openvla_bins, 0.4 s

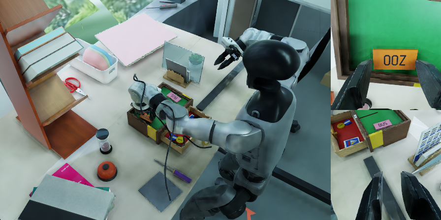R 214 -179 1289, -74 63 22, -41 -69 60, 24. L -70 23 1209, 10 52 85, 83 42 -36, 55. Camera 1012, 0 -65 -76

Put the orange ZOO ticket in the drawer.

128 128 128 128 128 128 73 127 128 128 129 128 127 41
